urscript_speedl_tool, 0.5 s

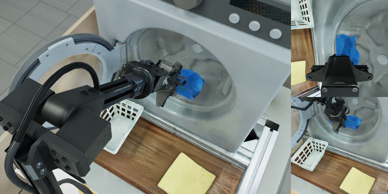R 61 541 379, 26 85 46, 43 -53 73, 5. Camera 715, 0 84 55, 100 0 0

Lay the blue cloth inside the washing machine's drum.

speedl(in_tool([0.001, 0.028, 0.073, -0.05, 0.00, 0.00]), a=5)
rq_move(255)
